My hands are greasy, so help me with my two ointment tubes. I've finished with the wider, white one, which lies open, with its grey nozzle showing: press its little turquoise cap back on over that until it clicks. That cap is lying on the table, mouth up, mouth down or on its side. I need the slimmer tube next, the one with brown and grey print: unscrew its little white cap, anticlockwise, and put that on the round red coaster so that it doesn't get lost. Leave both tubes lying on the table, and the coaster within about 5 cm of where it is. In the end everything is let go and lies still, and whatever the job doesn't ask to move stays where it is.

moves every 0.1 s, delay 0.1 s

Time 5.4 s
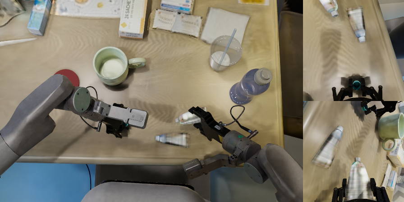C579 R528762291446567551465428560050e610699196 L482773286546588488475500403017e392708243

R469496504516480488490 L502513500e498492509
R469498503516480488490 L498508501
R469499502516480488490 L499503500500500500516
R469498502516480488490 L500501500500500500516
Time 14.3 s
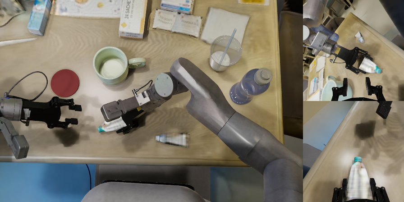C579 R472775289438573472459500591050e572715255 L450747290590543498467567434039e373682224

R500502502500500500514e503496505
R501501501500500500514e504496505
R504500504501500499512
R503500504
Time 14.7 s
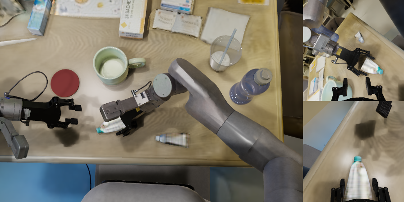C579 R472776289438573472459500591061e572715256 L450747290590543498467567434039e373682224

R502499504
R502499503
R502500502
R502500502
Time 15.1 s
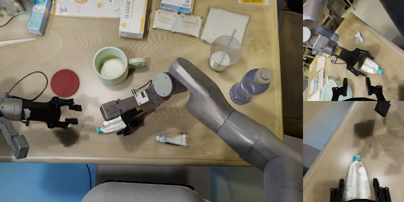C579 R472776289438573472459500591062e572715257 L450747290590543498467567434039e373682224

hold
R504495502
R506490502
R513481503500502499500
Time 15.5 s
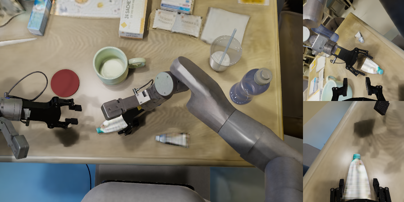C579 R473775290438573472459500591062e574714257 L450747290590543498467567434039e373682224

R519476503501503499500e526487505
R533482496502507495500e540486495
R547492489502511490500
R551496481501513490500
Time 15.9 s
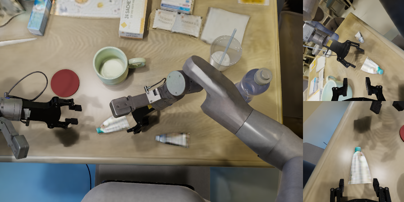C579 R483768290440577478467501595062e584710255 L450747290590543498467567434039e373682224

R552497479502514490500
R552497478502514490496 Le501505497
R552497477502514490500 Le501505497
R548498479502514491500
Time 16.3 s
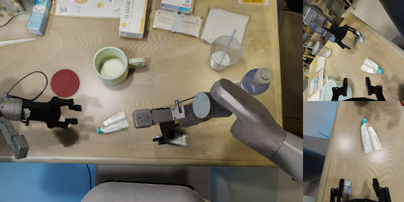C579 R504766283449586492488502599061e601706243 L450747290590543498467568434039e373683224

R544499480501513493500
R531499484500509495500
R520500488500505496500
R507500494
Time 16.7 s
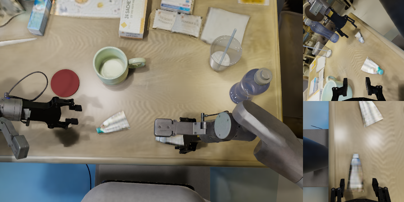C579 R519765277457590502504500600059e611700232 L450747290590543498467568434039e373683224

R502500497
hold
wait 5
R497506500
R495511500
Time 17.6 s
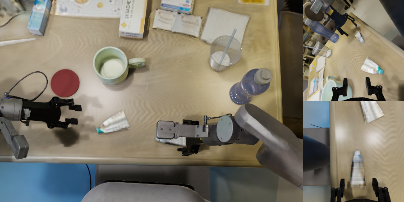C579 R520765276458591503505500600059e612699230 L450747290590543498467567434039e373684223

R490520500499501501495
R487525501499501501495
R488523499
R490518499
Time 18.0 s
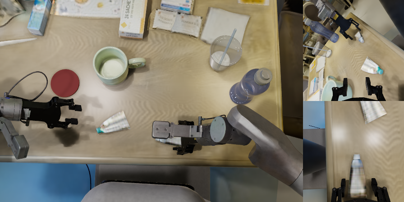C579 R517773277458590503506500600055e609703230 L450747290590543498467567434039e373684223

R493512500
R495508499
R497504500500500500460
R499502500500500500460
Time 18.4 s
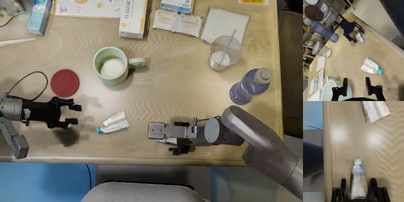C579 R515777277457590503506500600049e607706231 L450747290590543498467567434039e373684223

R499501500500500500460
R499501500500500500465
R500501500500500500465
R500501500500500500465
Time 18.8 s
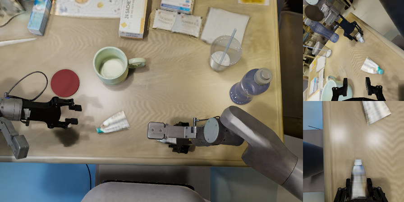C579 R515777277457590503506500600036e607706231 L450747290590543498467567434039e373684224

R500494500 L506502500499500499500
R499487500 L511504500498500498500
R488471502501499505490 L524508500494500495500
R479460504501499510490 L534511501491499494500
R470456509506500516490 L543505504492500498500
